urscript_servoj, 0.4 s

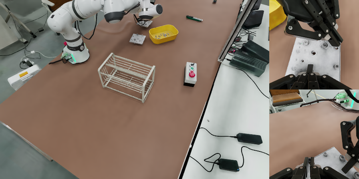R joints 9 64 56 -101 4 137 -105, 200 102 63, -68 39 -62, 49 87 1, 9. L joints -51 6 -7 -153 -124 165 146, 241 174 50, 8 -53 -84, -99 -14 0, 0. Camera 861 -1133 869, -30 51 -81, 87 50 -1
servoj([0.1578, 1.1096, 0.9688, -1.7646, 0.0640, 2.3861, -1.8315]) # right
rq_move(230) # right
servoj([-0.8923, 0.1064, -0.1303, -2.6651, -2.1586, 2.8736, 2.5522]) # left
rq_move(255) # left

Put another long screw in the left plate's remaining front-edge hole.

servoj([0.1677, 1.1164, 0.9629, -1.7536, 0.0612, 2.3825, -1.8320]) # right
rq_move(255) # right
servoj([-0.8919, 0.1171, -0.1286, -2.6695, -2.1611, 2.8731, 2.5585]) # left
